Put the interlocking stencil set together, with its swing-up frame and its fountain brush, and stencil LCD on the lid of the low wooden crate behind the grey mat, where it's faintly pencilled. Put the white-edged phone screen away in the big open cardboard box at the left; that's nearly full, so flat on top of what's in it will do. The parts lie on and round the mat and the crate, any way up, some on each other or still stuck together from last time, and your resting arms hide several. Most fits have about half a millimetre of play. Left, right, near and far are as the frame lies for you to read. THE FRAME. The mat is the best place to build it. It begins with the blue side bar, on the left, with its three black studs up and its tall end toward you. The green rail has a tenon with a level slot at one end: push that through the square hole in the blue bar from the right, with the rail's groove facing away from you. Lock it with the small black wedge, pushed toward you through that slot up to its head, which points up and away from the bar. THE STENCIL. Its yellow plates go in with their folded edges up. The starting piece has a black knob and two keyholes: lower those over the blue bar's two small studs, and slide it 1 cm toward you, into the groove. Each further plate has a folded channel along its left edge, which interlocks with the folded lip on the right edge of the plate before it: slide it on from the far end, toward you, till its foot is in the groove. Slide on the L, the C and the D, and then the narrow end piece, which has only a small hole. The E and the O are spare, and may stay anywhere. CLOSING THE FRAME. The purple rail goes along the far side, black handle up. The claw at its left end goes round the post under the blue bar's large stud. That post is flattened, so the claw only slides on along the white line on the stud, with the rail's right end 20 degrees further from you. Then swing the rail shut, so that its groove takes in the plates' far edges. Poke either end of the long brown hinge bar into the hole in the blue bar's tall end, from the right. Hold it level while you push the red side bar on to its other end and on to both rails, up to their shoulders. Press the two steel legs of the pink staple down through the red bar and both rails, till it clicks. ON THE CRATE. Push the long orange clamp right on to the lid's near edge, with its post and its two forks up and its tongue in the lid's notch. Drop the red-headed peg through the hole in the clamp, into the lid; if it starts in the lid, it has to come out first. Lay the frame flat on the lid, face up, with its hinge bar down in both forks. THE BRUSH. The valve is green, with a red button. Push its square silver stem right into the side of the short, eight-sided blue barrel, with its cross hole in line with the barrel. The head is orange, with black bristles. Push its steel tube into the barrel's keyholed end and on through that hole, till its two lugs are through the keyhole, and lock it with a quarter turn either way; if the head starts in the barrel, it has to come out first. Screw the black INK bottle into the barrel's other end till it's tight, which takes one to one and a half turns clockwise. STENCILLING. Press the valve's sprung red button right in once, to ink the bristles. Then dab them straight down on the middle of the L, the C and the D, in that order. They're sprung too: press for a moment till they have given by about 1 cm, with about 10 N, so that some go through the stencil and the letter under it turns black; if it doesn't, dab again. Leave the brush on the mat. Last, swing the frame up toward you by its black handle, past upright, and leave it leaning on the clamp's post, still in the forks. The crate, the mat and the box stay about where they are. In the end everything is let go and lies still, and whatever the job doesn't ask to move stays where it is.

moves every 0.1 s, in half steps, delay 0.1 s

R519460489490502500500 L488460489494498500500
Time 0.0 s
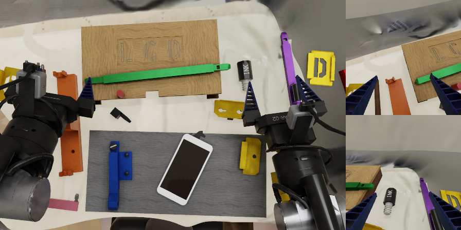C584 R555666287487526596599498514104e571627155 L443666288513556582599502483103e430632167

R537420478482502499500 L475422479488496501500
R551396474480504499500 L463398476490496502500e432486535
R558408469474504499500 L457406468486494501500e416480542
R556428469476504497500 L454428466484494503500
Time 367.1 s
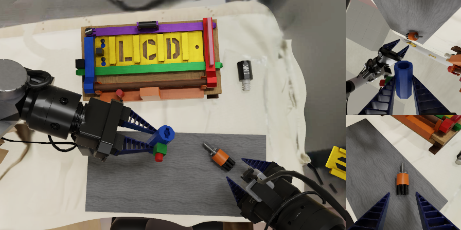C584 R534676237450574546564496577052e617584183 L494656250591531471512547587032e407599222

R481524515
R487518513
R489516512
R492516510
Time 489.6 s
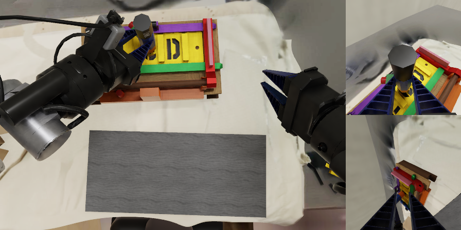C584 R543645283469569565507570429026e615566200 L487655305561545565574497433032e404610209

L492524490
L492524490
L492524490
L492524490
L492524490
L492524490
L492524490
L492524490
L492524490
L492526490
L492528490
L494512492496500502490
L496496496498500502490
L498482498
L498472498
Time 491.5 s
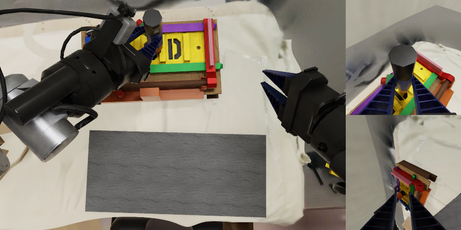C584 R543645283469569565507570429026e615566200 L495647305561547564574496432032e408611211

L538520504
L540520500
L516522501
L502528498
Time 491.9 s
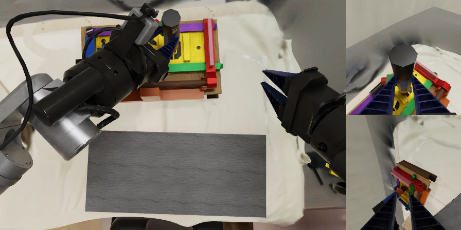C584 R543645283469569565507570429026e615566200 L501650305561547564574496433032e413613213

L496522498
L496520496
L496522494
L494526492
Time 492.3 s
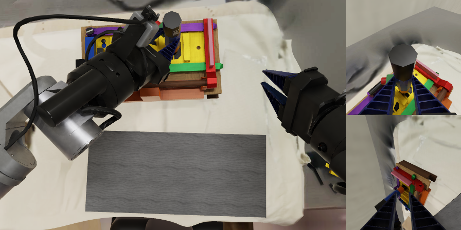C584 R543645283469569565507570429026e615566200 L501653305561546564574496433032e414614212

L494528492
L494530492
L492532490
L492528490
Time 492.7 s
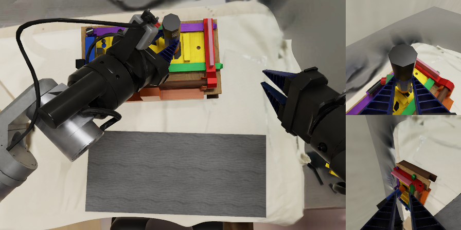C584 R543645283469569565507570429026e615566200 L501654305562545565574496432032e414615211

L494526492
L494524492496500504490
L494522492
L494522492
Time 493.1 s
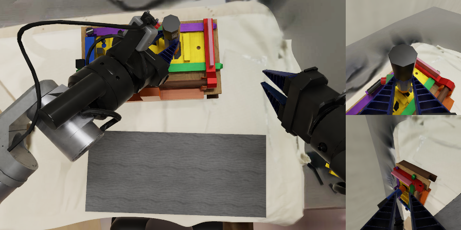C584 R543645283469569565507570429026e615566200 L501655305562545565574496432032e414615211

L494522492
L494522492
L494522492
L494522492
L494522492
L494522492
L494522492
L494522492
L496506494
L498492498498500502490
L500470500
L500454500500500498490
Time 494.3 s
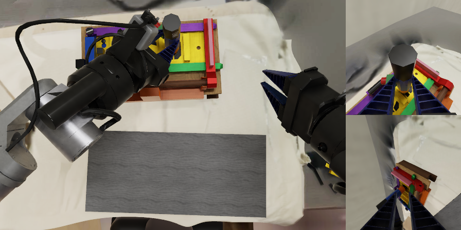C584 R543645283469569565507570429026e615566200 L501652305561545564574496432032e412614212

L494440490494500496490
L489430483486498495490
L481446471476496493490
L478470459468496490490
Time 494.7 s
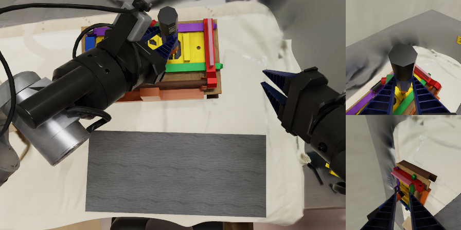C584 R543645283469569565507570429026e615566200 L499641301563550560574485435032e408610213

L472482457466494490490
L472474459466492490490e478482497
L472472457466492492490
L472476457466492494490
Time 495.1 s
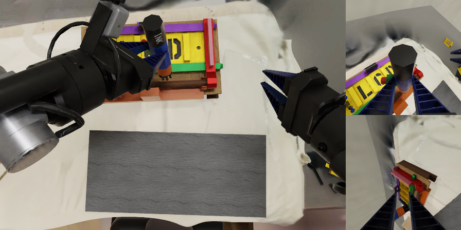C584 R543645283469569565507570429026e615566200 L493637291564560549576464445032e403605213

L472478457466490494490
L474474459466490494490
L476480459464490496490
L476484461466488498490
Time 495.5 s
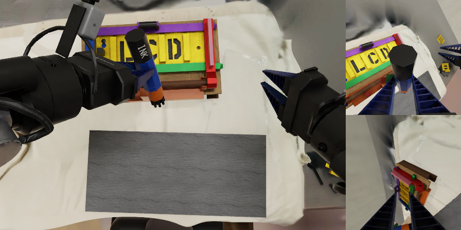C584 R543645283469569565507570429026e615566200 L488633282564567538577450460032e399601214

L476490459466488498490
L478492459466488498490
L478494459466486500490
L478496461466486502490
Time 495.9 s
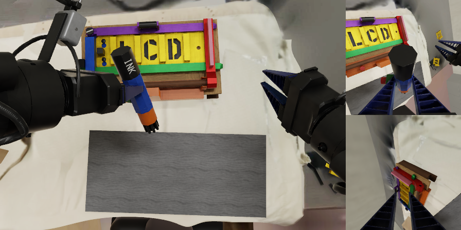C584 R543645283469569565507570429026e615566200 L484631273562575525579441482032e397598215

L482498459466488504490
L482500461466486504490
L482502461466484504490
L482506459466484506490
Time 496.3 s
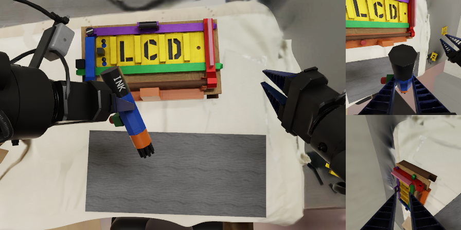C584 R543645283469569565507570429026e615566200 L481631264558580511580441506032e396595216

L486508459468484506490
L486510459468484508490
L486522459467486510490
L488532461467484510490
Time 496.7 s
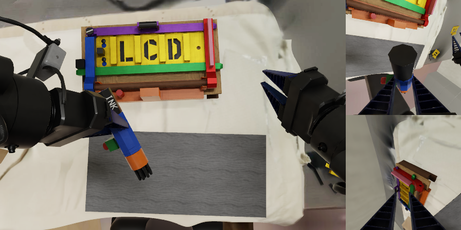C584 R543645283469569565507570429026e615566200 L478633255554584497581449530032e396594216

L490548459465484510490
L490558457465484512490e500502498
L490566459471486513490e500504496
L491566470477488513490
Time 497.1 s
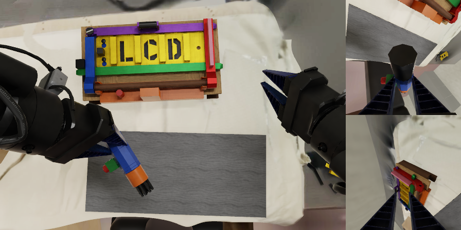C584 R543645283469569565507570429026e615566200 L476643247548586483580465549032e397595216

L493566472477488511490
L493568472480490509490
L493570474482490509490
L495570474481488511490
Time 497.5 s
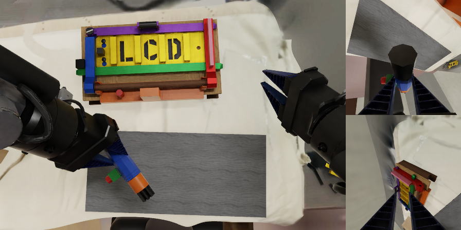C584 R543645283469569565507570429026e615566200 L475656242544586475578478559032e399599215

L497546482488492507490
L497546484488494505490
L495562482486492507490
L493568476484492509490
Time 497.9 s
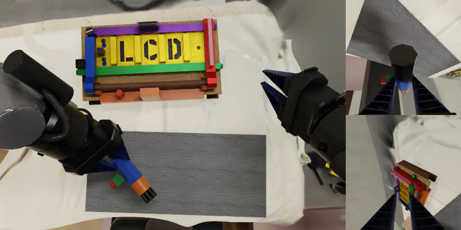C584 R543645283469569565507570429026e615566200 L475667239541586469575488566032e402603214

L495548484490494508490
L496538492494496504490
L498538494
L496536492496498504490
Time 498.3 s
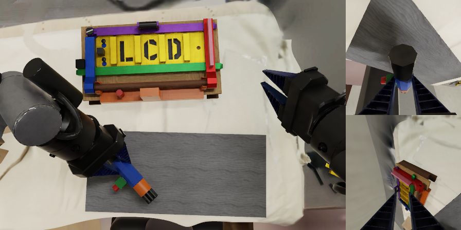C584 R543645283469569565507570429026e615566200 L474677236539585466573494569032e405607214

L498528492
L498524496
L496518496
L496516496
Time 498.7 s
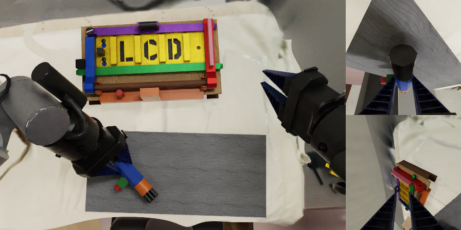C584 R543645283469569565507570429026e615566200 L474683236538585465572496569032e407609213

L498516496
L498516496
L498516496
L498512496
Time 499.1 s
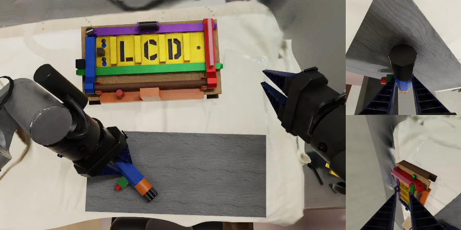C584 R543645283469569565507570429026e615566200 L474685236538585465572496569032e407610213

L498506496
L498502498
L498502498
L498502498
L498502498
L498502498
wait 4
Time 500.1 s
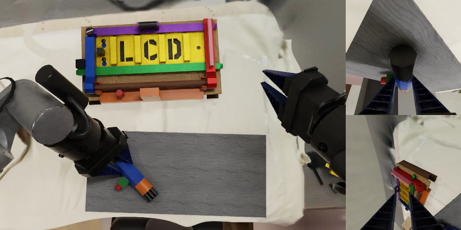C584 R543645283469569565507570429026e615566200 L474687235538585465572496569032e408610213

hold
L498500498498500500514
L498500500498500500514
L502500502500500500512
L504498502
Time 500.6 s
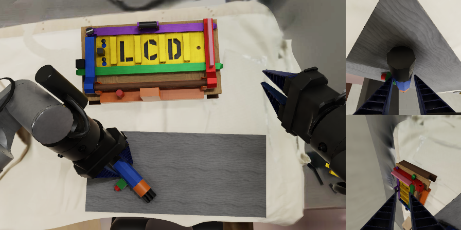C584 R543645283469569565507570429026e615566200 L473687235538585464572498569043e408610213

L502498502
hold
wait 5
R473508513500500500505 L496476506
R449516526500500500505 L490452510
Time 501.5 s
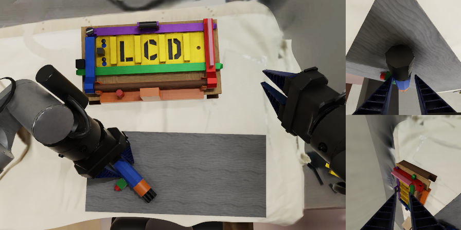C584 R543646283469569565507570429027e615567201 L474686235538585464572497569044e408609213

R439516529 L487446513
R444518531 L477450513506504502500
R440518531 L467450516512508505500
R444516531 L467454516512508505500
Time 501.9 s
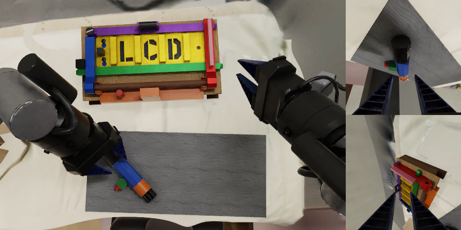C584 R531650289469569565507570429030e609576210 L470676238536587466573496568044e403605214

R444516531 L463466518516510505500
R442520533 L453478518520512507500
R443518529 L453484518520512509500
R446518531 L455486516520512509500
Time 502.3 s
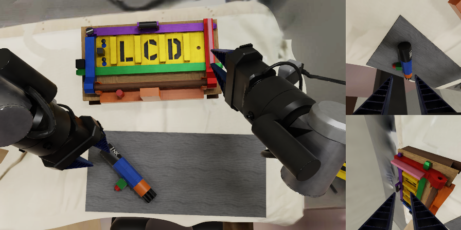C584 R518653295468569565507570429030e600583219 L461669243530592475578491562044e397599213

R442518533 L451484518520512509500
R444518531 L453484516518512509500
R444518531 L453484516518512511500
R444520533 L453484516519514511500e473464489
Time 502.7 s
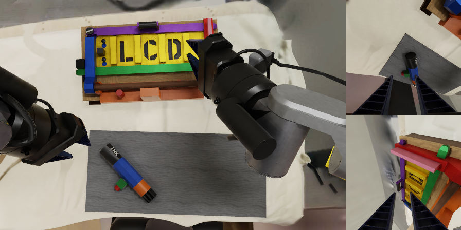C584 R507657301468569565507570429030e589589225 L451666247522597486584489554044e392594211

R445518529 L455484516518512511500e475466489
R446518531 L453484516517512513500
R440518533 L453482518517514513500
R444516531 L455484516516514511500
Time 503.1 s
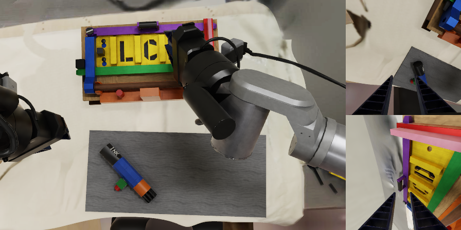C584 R495661308469569565507570429030e577593230 L441662251512599498589490544044e387587209

R471510517 L451484516517514513500
R494502506e492510498 L449484516517512515500
L457486514513512513500
L478494507506508506500
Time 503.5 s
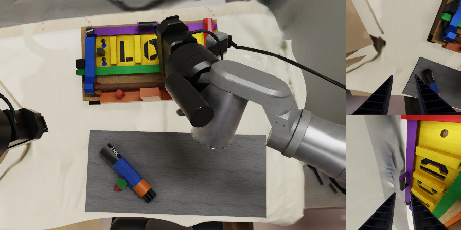C584 R490663311469569565507570429030e570595232 L431659255503599510594494534044e383582206

L482496503506506506500
L478494505508506506500
L478494505506506506500
L482496505504504506500
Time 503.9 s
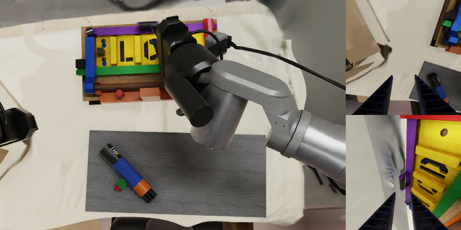C584 R489663311469569565507570429030e570595232 L427657257499599515595496530044e381579204

L486496503504504504500
L486496501504504504500
L486498501504504504500
L486498501504504504500
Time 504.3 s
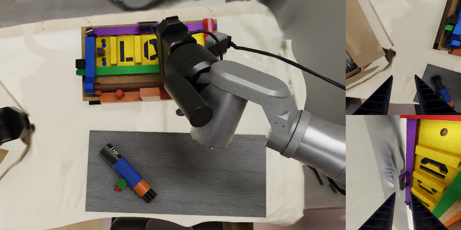C584 R489663311469569565507570429030e570595232 L424656259496598519596498527044e380577203

L488498501
L494500500
hold
L498502496
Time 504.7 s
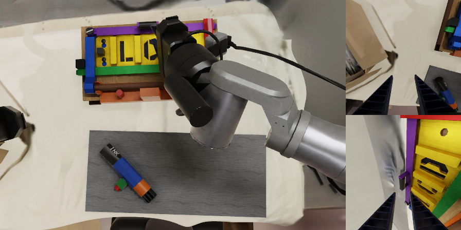C584 R489663311469569565507570429030e570595232 L422655259495598520597499526044e380576202

L498502496
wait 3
R495512512
R491520520
R493516518
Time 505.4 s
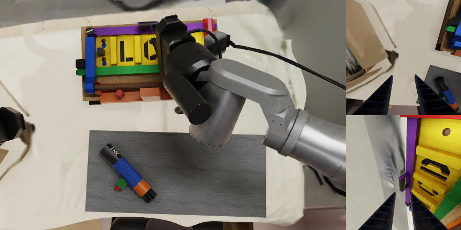C584 R489664312469569565507570429030e569596232 L422655259495598520597499526044e380576202

R493512516
R493512514
R493512512
R496510510
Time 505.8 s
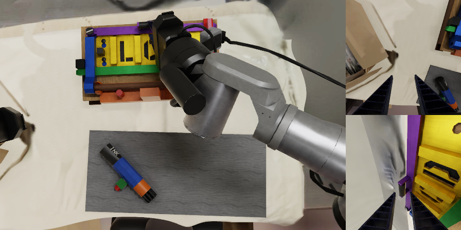C584 R487667315469569565507570429030e564597233 L422655259495598520597499526044e380576202

R494508510
R496504508
R498504508
R496506508
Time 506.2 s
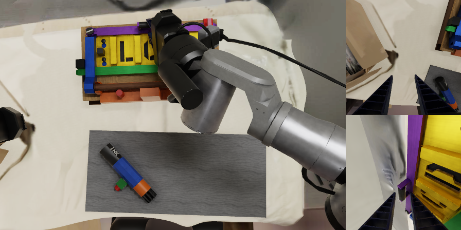C584 R487669317469569565507570429030e562597233 L422655259495598520597499526044e380576202

R496504504502500500470
R498500502502500500470
R498500498500500502484
R498500498498500502486
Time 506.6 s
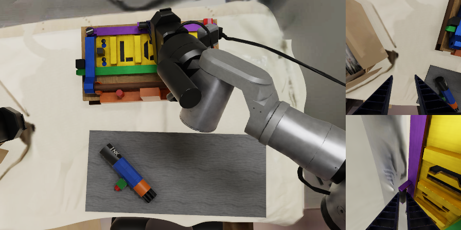C584 R486670318469568566507571430015e561597233 L422655259495598520597499526044e380576202

R498500498498500502486
R498500498500500500486
hold
hold
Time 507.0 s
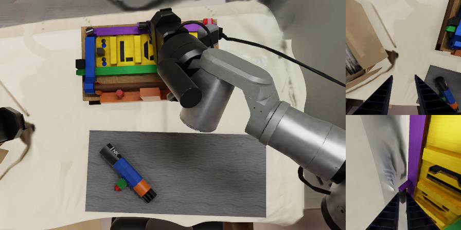C584 R486670318469568566507571430015e561597233 L422655259495598520597499526044e380576202

hold
hold
R498478494
R496456490
R495432484
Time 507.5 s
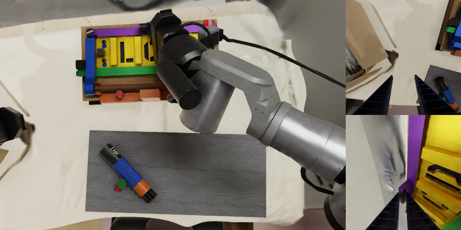C584 R487667316470569566507570429015e564596233 L422655259495598520597499526044e380576202

R489420473
R490422463
R490428455
R491436445
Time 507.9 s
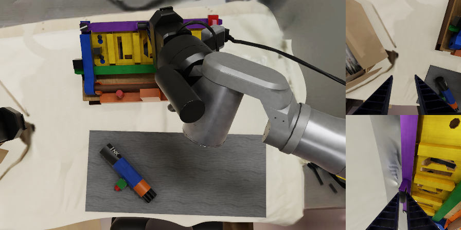C584 R487654311470569566507570429015e569591234 L422655259495598520597499526044e380576202

R493442440
R493452436500498502490
R495462434
R496476456
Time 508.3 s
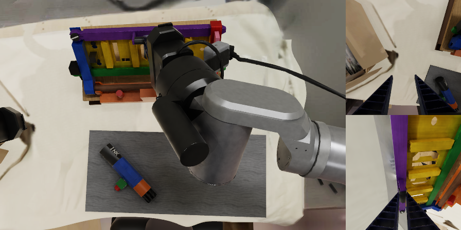C584 R487644298470569566507570429015e575588233 L422655259495598520597499526044e380576202

R498484454
R501484440
R498488452
R498496450
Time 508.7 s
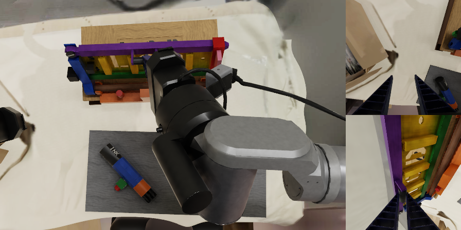C584 R487640288469569566507570429015e578589232 L422655259495598520597499526044e380576202

R503500438498500500490
R500502450
R502508458
R504512458
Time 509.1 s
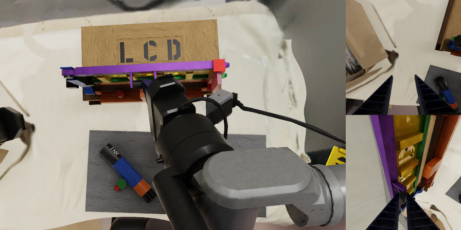C584 R487640277469570565507570429015e579590231 L422655259495598520597499526044e380576202

R502514454
R501508472
R501508478
R503508482
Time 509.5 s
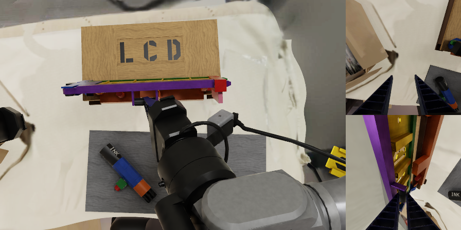C584 R487643270469570565507569428015e579593229 L422655259495598520597499526044e380576202

R503508484
R502506490
R502506490
R502504494
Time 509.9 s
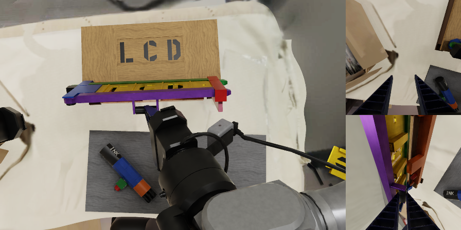C584 R488645266469570564507569428015e579595228 L422655259495598520597499526044e380576202

R500504494
R502506492
R502506492
R502504496
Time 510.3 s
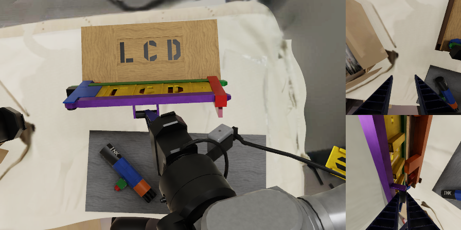C584 R488646264469570565507570429015e579596227 L422655259495598520597499526044e380576202

R500500502
hold
hold
R502500502500502500514
R502500502500500500508
